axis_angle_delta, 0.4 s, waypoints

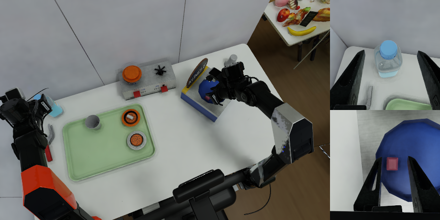R 382 -260 130, 51 25 -82, 44 -90 -1, 30. L 547 414 209, 86 13 -49, 15 -99 0, 65. Camera 91 58 903, 34 -13 -93, -35 -94 0

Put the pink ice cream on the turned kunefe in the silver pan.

right position: -0.1 0.0 -0.3; rotation: 0.09 -0.99 0.05 0.4; gripper: 3.1
left position: 0.0 0.0 0.0; gripper: 6.6
